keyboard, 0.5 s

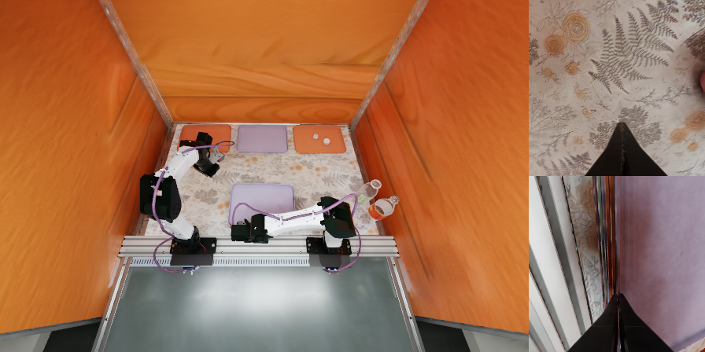R -1 868 241, 2 93 38, 2 -38 93, 2. L -245 833 495, 5 99 14, 84 3 -53, 0. Camera 944, 1 86 50, 100 -2 0

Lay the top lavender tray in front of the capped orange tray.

R> x2 L> d36 r2 s78 k6 q24 l11
